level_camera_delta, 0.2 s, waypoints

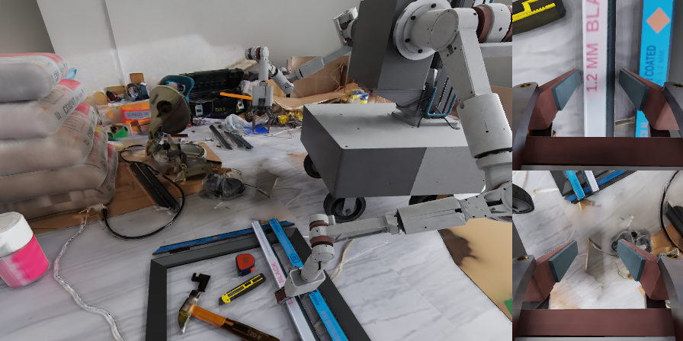R 23 391 1056, -3 98 -21, -99 -1 12, 58. L 109 706 473, -10 94 31, 95 0 30, 58. Camera 733, 0 49 87, 100 0 0

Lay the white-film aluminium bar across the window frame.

R500500500500500500502 L500481500500500500501
